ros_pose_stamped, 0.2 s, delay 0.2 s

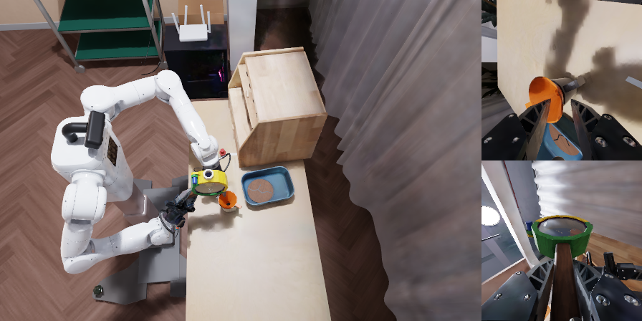R 327 -101 251, 66 42 62, 68 1 -73, 24. L 448 -52 95, 23 -49 -84, -36 76 -55, 31. Camera 472 -586 1431, 5 46 -89, 100 -9 1
right_pose: {position: {x: 0.3270, y: -0.1009, z: 0.2511}, orientation: {x: -0.415, y: 0.136, z: -0.569, w: 0.697}}
right_gripper: {position: 0.0239}
left_pose: {position: {x: 0.4484, y: -0.0523, z: 0.0954}, orientation: {x: -0.211, y: 0.935, z: -0.278, w: 0.062}}
left_gripper: {position: 0.0313}

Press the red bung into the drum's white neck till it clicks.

right_pose: {position: {x: 0.3270, y: -0.1010, z: 0.2513}, orientation: {x: -0.414, y: 0.136, z: -0.569, w: 0.697}}
right_gripper: {position: 0.0000}
left_pose: {position: {x: 0.4452, y: -0.0458, z: 0.1056}, orientation: {x: -0.215, y: 0.935, z: -0.277, w: 0.062}}
left_gripper: {position: 0.0401}
